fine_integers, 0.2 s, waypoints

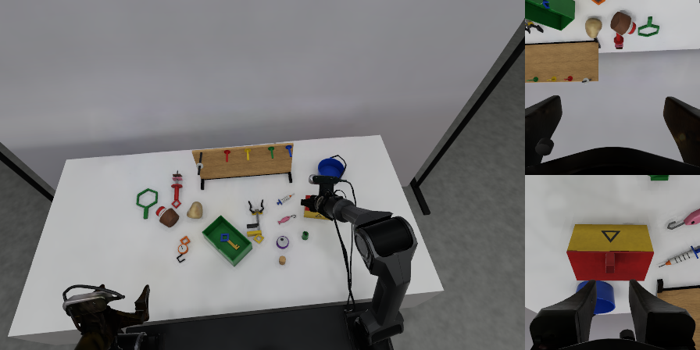R 399 -252 112, 48 -10 -87, 20 98 -1, 33. L 110 295 303, 86 -8 -50, 9 100 1, 99. Camera -89 -33 1042, 56 -3 -83, -8 -100 -2
39942,-25191,11200,2617,26177,-762,3320,11048,29472,30346,1030,20948,-506,9940

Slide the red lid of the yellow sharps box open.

40285,-25418,11076,2498,26147,-865,3254,11048,29472,30347,1030,20948,-507,9940
